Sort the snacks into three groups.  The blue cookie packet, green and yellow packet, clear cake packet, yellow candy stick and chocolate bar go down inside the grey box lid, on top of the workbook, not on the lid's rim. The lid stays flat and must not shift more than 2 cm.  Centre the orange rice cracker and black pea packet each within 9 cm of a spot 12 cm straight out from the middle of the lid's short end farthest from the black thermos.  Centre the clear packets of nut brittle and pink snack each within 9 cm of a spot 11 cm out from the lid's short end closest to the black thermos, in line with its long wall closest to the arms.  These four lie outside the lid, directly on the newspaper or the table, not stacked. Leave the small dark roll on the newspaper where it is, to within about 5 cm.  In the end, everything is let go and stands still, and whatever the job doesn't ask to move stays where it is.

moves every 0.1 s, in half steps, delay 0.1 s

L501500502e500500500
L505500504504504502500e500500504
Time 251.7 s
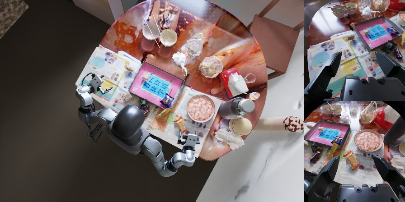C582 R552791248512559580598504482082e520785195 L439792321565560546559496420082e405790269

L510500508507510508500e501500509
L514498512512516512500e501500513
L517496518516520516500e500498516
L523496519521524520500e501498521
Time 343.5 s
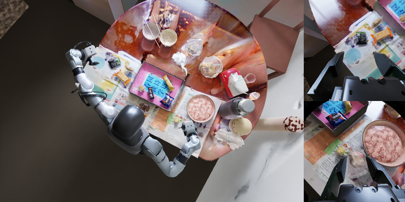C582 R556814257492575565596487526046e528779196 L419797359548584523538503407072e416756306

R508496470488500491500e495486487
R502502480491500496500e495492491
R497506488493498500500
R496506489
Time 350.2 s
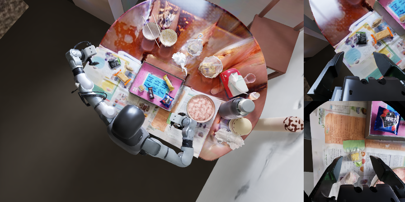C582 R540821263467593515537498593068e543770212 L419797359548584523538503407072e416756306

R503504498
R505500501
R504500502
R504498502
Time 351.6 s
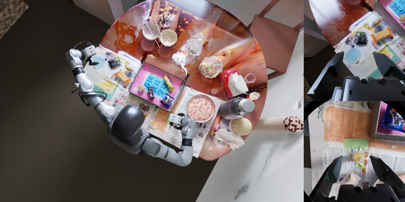C582 R539826263468594514536499593068e544771213 L419797359548584523538503407072e416756306

R493532504e504500511
R490530499
R487526498
R491518501
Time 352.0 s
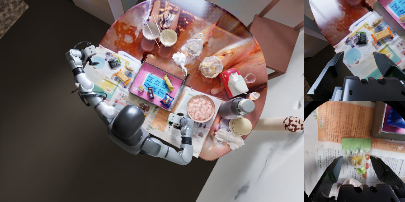C582 R539831264468594514536498593068e544772215 L419797359548584523538503407072e416756306

R495512503
R495506503501500502495
R495504503499500503495
R494502501499500503492
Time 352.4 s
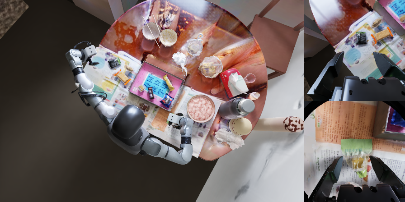C582 R539832264468594514536499593064e544773215 L419797359548584523538503407072e416756306

R494502501501500502492
R494502501501498502492
R495502499501498502492
R496500500501498502492
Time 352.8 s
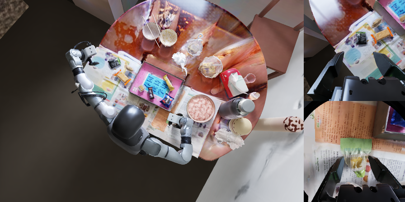C582 R539832264468594514536499593057e544773215 L419797359548584523538503407072e416756306

R496500500500500500495
R498500501500500500495
R497492499498500501506
R500482500
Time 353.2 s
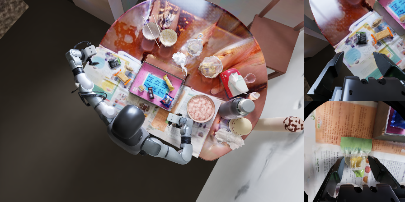C582 R538832264468594514535499594055e544773215 L419797359548584523538503407072e416756306

R500458500
R502436503
R500424504
R498422504e510440494
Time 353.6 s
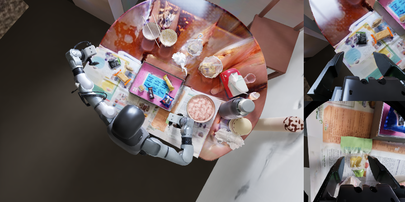C582 R538823264468594512535500594055e545769214 L419797359548584523538503407072e416756306

R498448504e507456496
R497476502
R494496501
hold
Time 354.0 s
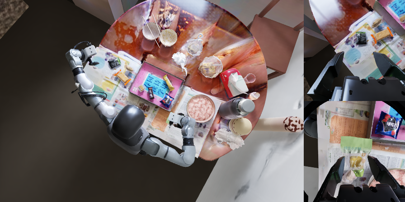C582 R538817264468594513535499594055e546763214 L419797359548584523538503407072e416756306

hold
hold
hold
R501498509504504502500e501502502
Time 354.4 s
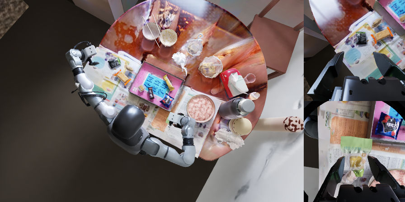C582 R538817264467594513535500594055e546764214 L419797359548584523538503407072e416756306

R498500532510512506500e502510511
R492502565520524514500e504522523
R484504594524534521500e506534541
R477504614524540528500e506538557
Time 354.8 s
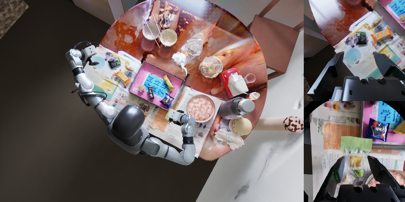C582 R536816274463589527545492589055e546766219 L419797359548584523538503407072e416756306

R473504626520544530500e505538574
R466506630513544530500e499532589
R457510626504542523500e492522600
R448514615497536514500e485510607
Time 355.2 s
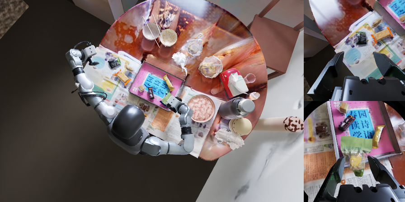C582 R529816299458577548567491574054e546772234 L419797359548584523538503407072e416756306

R445518598489530504500e475498610
R445518579483522494500e468486606
R451518562481518483500e461476598
R463516543481514476500e459472583
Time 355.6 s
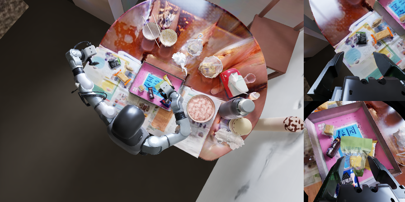C582 R517817317465580549576494565054e541771252 L419797359548584523538503407072e416756306

R474512527484510473500e462472565
R484508516487506475500e468476547
R492504510493504481500e478482529
R500502504498502489500e489490513
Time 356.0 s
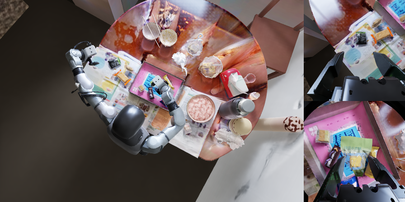C582 R513818320479588543578488562054e535767262 L419797359548584523538503407072e416756306

R502498503
R499494505
R500492507
R500492507
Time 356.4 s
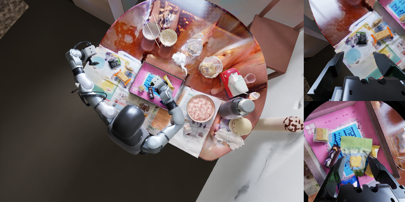C582 R513819320480588543578487562054e535766263 L419797359548584523538503407072e416756306

R499494505
R500496504
hold
R498500501500500500506
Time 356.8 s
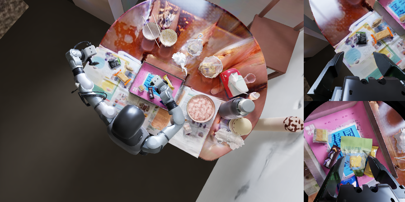C582 R513818321481588544577486562054e535766264 L419797359548584523538503407072e416756306

hold
hold
R500512500500500500490
R500524500
